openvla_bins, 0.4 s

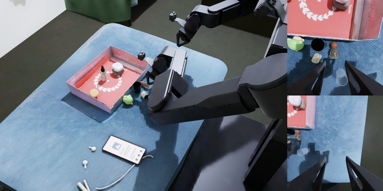R 176 -252 1276, -31 51 80, 47 -65 60, 51. L 38 -74 1234, -32 50 80, 45 -67 60, 51. Camera 928, 0 -67 -74

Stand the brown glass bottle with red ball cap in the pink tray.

128 128 128 128 128 128 128 119 143 149 126 127 128 129
